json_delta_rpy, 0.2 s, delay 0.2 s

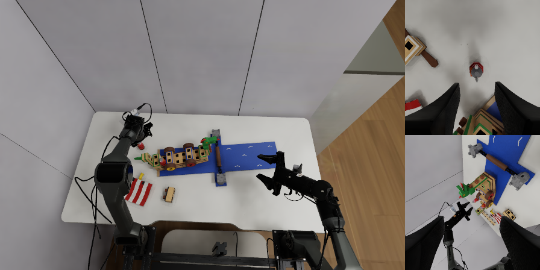R 233 -164 285, 56 66 -50, -64 -4 -76, 74. L 423 356 117, 18 19 -97, 74 -67 0, 45. Camera -82 42 1089, 48 1 -88, 2 -100 0

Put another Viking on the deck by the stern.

{"right": {"grip": 0.75}, "left": {"position": {"x": 3.7, "y": 3.2, "z": -17.5}, "rotation": {"roll": 0.0, "pitch": 0.0, "yaw": 0.3}, "grip": 0.47}}
